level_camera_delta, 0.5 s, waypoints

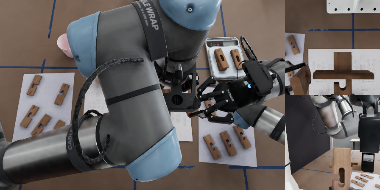R 133 538 157, -94 16 -29, -28 5 96, 28. L 61 509 193, 0 100 -3, -100 0 1, 28. Camera 809, 1 94 34, 100 -1 0

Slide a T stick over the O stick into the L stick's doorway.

R491505500502500499472 L500500500500500500472
